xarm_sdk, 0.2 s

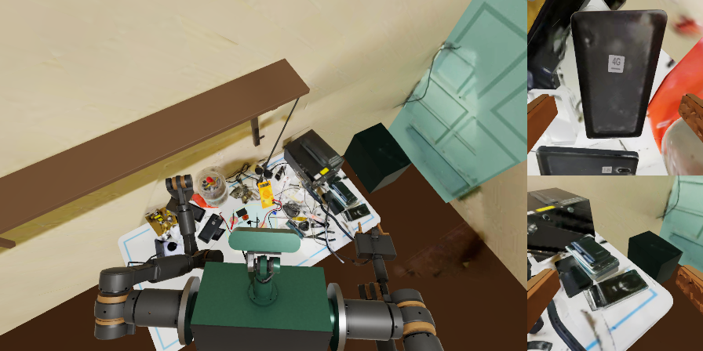R 353 -431 176, 94 -1 -35, -1 -100 0, 72. L 435 389 69, 2 1 -100, 94 -34 1, 72. Camera 11 -9 1367, 42 3 -91, 5 -100 -1
right.set_servo_cartesian([353.4, -431.0, 176.2, -179.6, -69.3, -1.2])
right.set_gripper_position(849)
left.set_servo_cartesian([435.4, 389.1, 69.4, 179.3, -1.0, 70.1])
left.set_gripper_position(850)

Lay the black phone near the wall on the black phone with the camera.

right.set_servo_cartesian([353.4, -431.0, 176.2, -179.5, -69.4, -1.2])
right.set_gripper_position(839)
left.set_servo_cartesian([433.6, 384.8, 52.2, 179.6, -0.5, 69.9])
